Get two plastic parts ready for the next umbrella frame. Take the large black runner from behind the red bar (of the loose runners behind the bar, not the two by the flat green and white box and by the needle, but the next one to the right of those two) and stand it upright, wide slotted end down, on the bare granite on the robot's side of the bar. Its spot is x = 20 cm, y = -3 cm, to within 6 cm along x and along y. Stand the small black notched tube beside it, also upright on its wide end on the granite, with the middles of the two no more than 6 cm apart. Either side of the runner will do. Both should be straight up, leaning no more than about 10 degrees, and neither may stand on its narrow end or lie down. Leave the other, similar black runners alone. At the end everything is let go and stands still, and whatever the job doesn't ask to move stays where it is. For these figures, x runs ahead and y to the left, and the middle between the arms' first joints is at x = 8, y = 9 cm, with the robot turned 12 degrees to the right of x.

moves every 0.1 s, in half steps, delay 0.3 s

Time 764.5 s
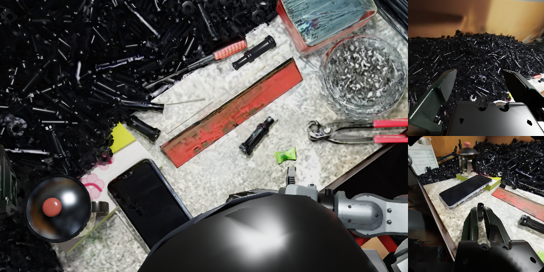C580 R510676259403521512512501599010e581631250 L436634271482531593598496520082e466644205

hold
hold
hold
R500502500500500500525
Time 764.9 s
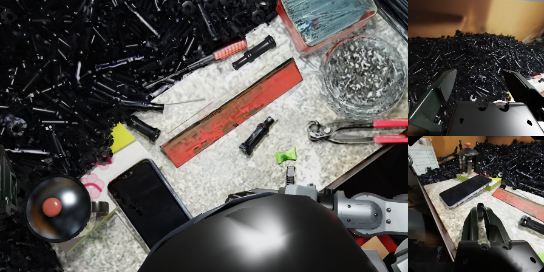C580 R510676259403521511512501599010e581631250 L436634271482531593598496520082e466644205

R500502500500500500525
R500502500500500500519
hold
hold
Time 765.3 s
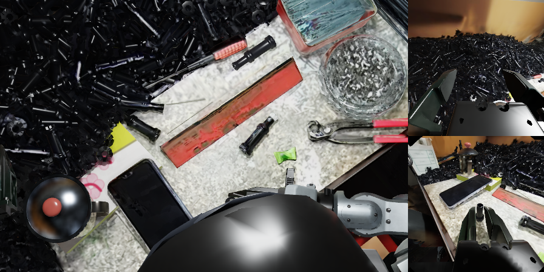C580 R510676259403521511512501599022e581631250 L436634271482531593598496520082e466644205

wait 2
R504490500
R511480501
R520464510500496496500
R526458523499494488500
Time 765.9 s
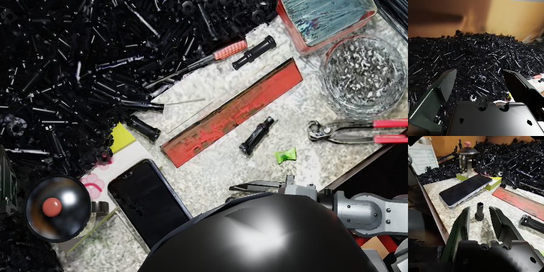C580 R510676259403521511512501599033e581630251 L436634271482531593598496520082e466644205

R527462548503486472500
R520468567509480462500
R515480584515476449500
R511488591518474444500
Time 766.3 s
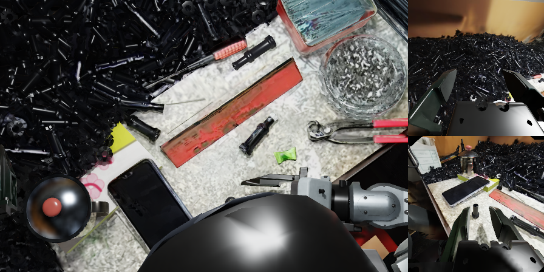C580 R515671261404527507507500600033e585623255 L436634271482531593598496520082e466644205

R513496597520476440500
R515500600521478441500
R518504604521482439500
R521504608522484437500
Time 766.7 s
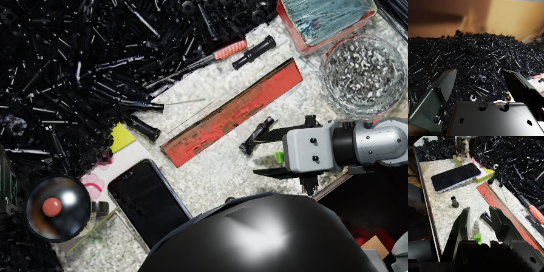C580 R518668276416554496489489599033e587609266 L436634271482531593598496520082e466644205

R523504611522488432500
R528506611523488431500
R529508605523492426500e427516550
R529508601524492424500e416514549
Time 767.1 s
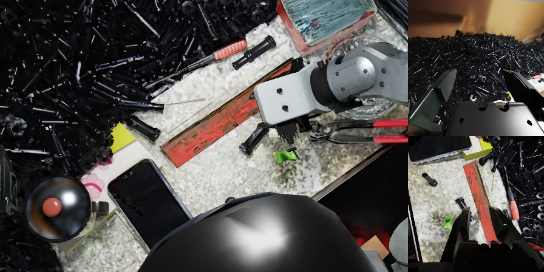C580 R520668292441580493470486594033e580605275 L436634271482531593598496520082e466644205

R524504592525494430500
R526500584528494433500
R523502564523496442500
R518502552521496450500
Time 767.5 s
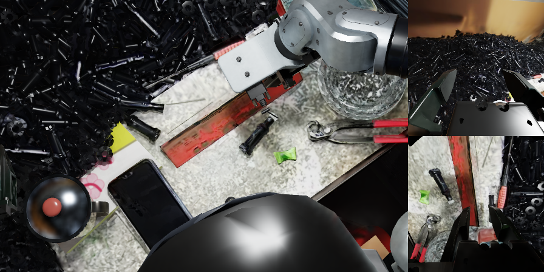C580 R522671306480598498454492588033e567607284 L436634271482531593598496520082e466644205

R512502542517496464500
R508500536517496473500
R501496528514498482500
R494492524511498488500
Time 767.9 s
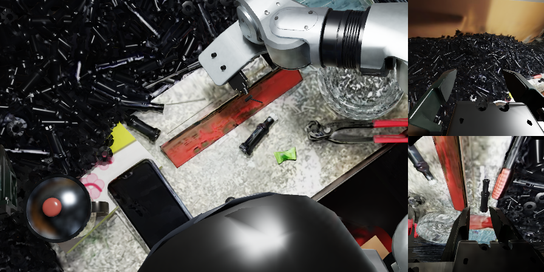C580 R525674313513599508446501584033e554608288 L436634271482531593598496520082e466644205

R494486524509502496500
R493482521509502500500
R490482520507502504500
R490482520507502504500
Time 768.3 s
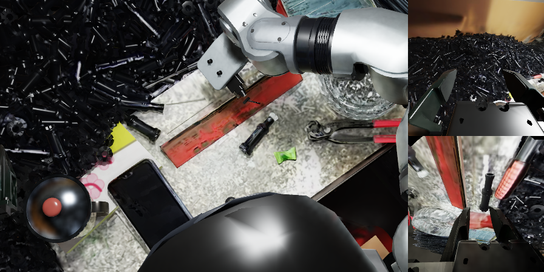C580 R527676315526596512443505582033e548610288 L436634271482531593598496520082e466644205

R488482519507502504500
R491486513504502505500
R494490508
R495494504
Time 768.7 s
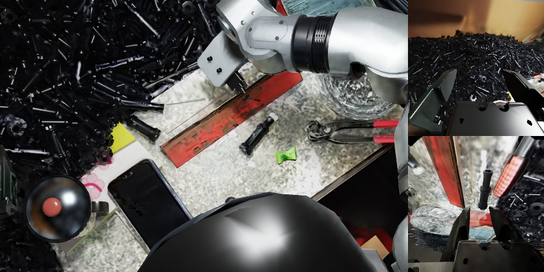C580 R527675316527595514444504582033e548610288 L436634271482531593598496520082e466644205

R498496504
hold
hold
hold
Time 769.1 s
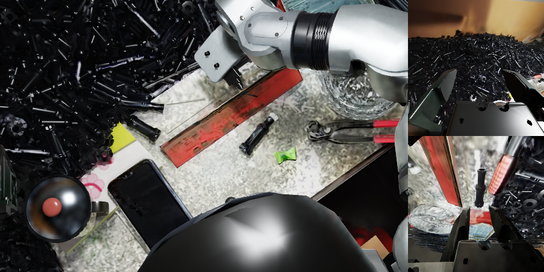C580 R526674317525596515444502583033e547609288 L436634271482531593598496520082e466644205

hold
R499506497500500500495
R499510497500500500495
R498516499
R499520497
R500520496
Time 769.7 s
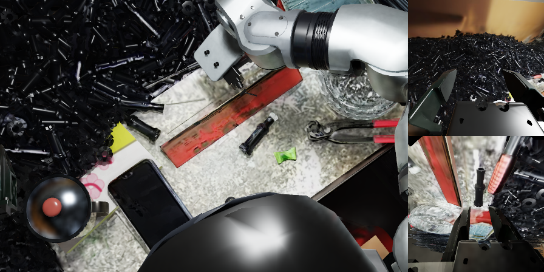C580 R525674318525596515444502583031e547609288 L436634271482531593598496520082e466644205

R501520494498496499500
R503516495
R503516495
R502518496
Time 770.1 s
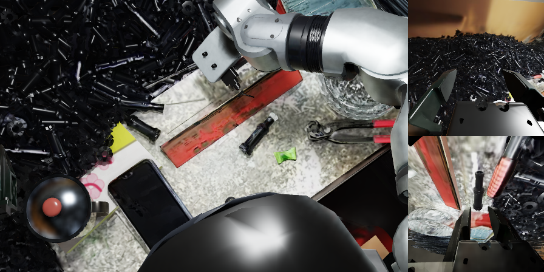C580 R525676318525596515444501583029e546611288 L436634271482531593598496520082e466644205

R503520495
R503522495
R505522496
R504520497
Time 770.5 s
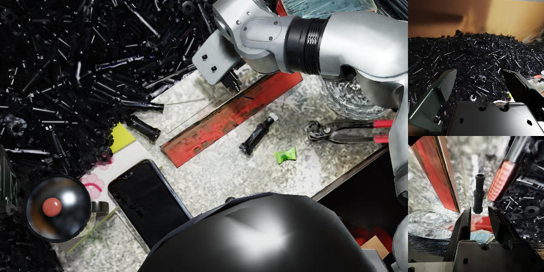C580 R524678318524596515444501583029e546612287 L436634271482531593598496520082e466644205

R505514498
R505510496
R505508496
R505508496
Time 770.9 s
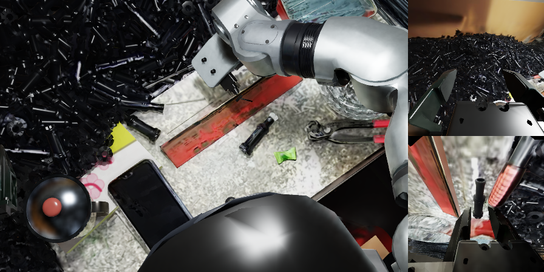C580 R524680318524596515444501583029e545613287 L436634271482531593598496520082e466644205

R505508496
R505508496
R503506495
R502502496
hold
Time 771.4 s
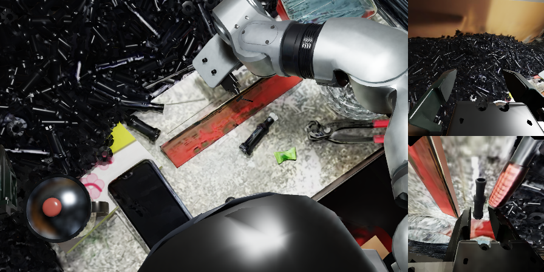C580 R525681318525596515444501583029e545614287 L436634271482531593598496520082e466644205

hold
hold
hold
hold
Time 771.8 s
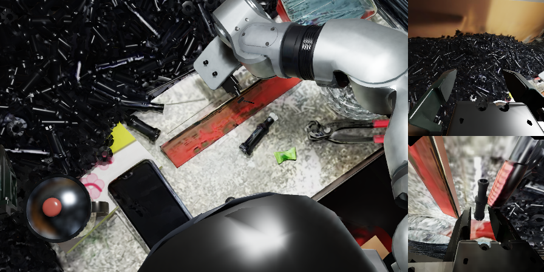C580 R525681317525596515443502582029e545614287 L436634271482531593598496520082e466644205

hold
R500500500500502500472
R500500500500500500472
R500500500500500500485
R498500499500500500487
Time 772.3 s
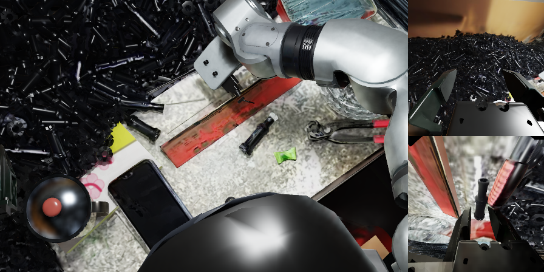C580 R525681317525596515443502582023e545614287 L436634271482531593598496520082e466644205

R500500500500500500487
R500502500500500500487
R498490499
R496480498
R495464488497500510490
R494454481499502520490
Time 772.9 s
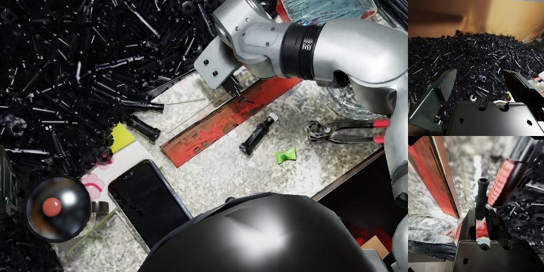C580 R525681317525596515444502583014e545613287 L436634271482531593598496520082e466644205

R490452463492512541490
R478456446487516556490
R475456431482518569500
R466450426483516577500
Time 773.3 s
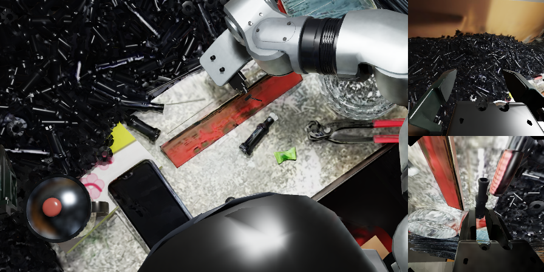C580 R527676316520597514445499584007e552610287 L436634271482531593598496520082e466644205

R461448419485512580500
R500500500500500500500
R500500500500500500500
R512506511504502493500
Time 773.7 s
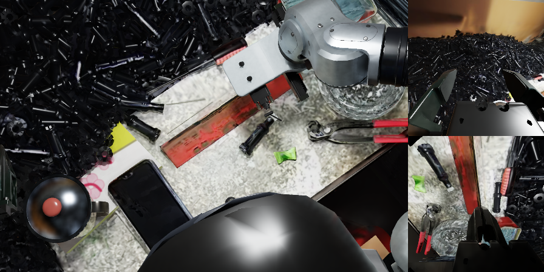C580 R528671304486599504459491591000e568608283 L436634271482531593598496520082e466644205

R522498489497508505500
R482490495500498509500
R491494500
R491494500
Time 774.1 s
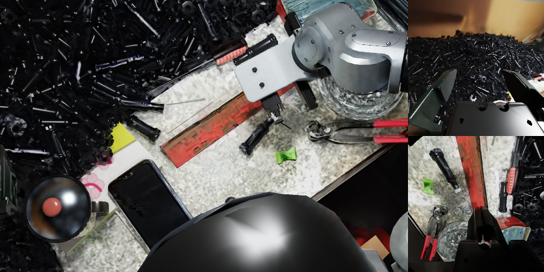C580 R529672302483599503461491592000e573608281 L436634271482531593598496520082e466644205

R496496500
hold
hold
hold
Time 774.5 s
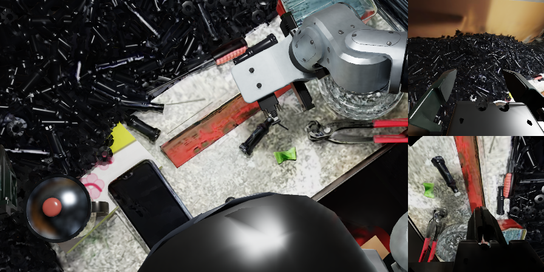C580 R528671302481598503460489591000e573608281 L436634271482531593598496520082e466644205

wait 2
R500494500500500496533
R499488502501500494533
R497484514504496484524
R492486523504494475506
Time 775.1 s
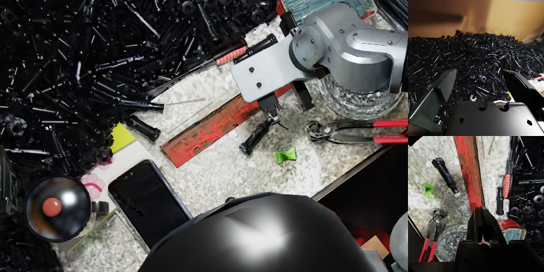C580 R528671302480598503461489591005e572607281 L436634271482531593598496520082e466644205

R488498550508490463500
R488510570510492455500
R493518571510492455500
R498520564510494458500
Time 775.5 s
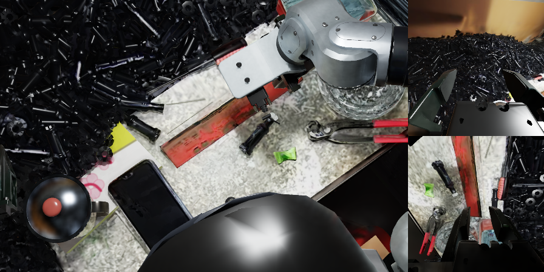C580 R525667304488599503456492589032e567607284 L436634271482531593598496520082e466644205

R506520546509496469500
R507518535508496475500
R509512522507498483500
R503506515506496488500
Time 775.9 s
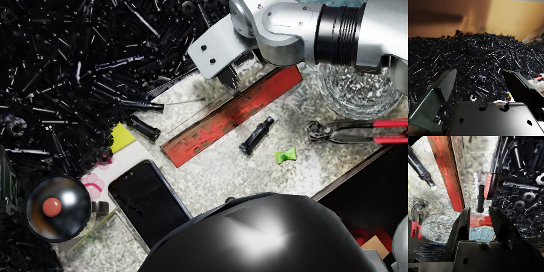C580 R521670314510599508449498586032e552608288 L436634271482531593598496520082e466644205

R504500513505498494500
R501496512505498496500
R499494511
R498494508
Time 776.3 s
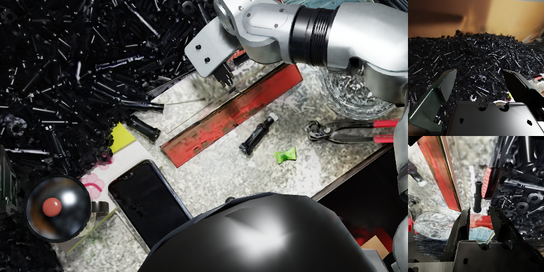C580 R522673316518598510448501585032e547610288 L436634271482531593598496520082e466644205

R498494508
R498494508
R499494506
R500496504
